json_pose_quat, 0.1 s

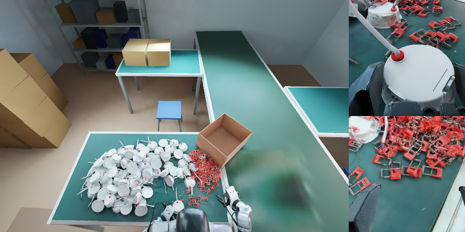R 216 -205 90, 64 43 -63, 51 -86 -6, 76. L 141 54 39, 64 -69 -33, -73 -68 3, 64. Camera -41 54 1085, 65 4 -76, 4 -100 -1
{"right": {"position": [0.216, -0.205, 0.090], "rotation": [0.139, -0.874, -0.229, -0.405], "gripper": 0.076}, "left": {"position": [0.141, 0.054, 0.039], "rotation": [0.241, 0.752, -0.315, 0.526], "gripper": 0.064}}

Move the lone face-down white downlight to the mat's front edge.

{"right": {"position": [0.221, -0.191, 0.085], "rotation": [0.148, -0.868, -0.243, -0.407], "gripper": 0.075}, "left": {"position": [0.125, 0.051, 0.029], "rotation": [0.261, 0.742, -0.349, 0.509], "gripper": 0.050}}
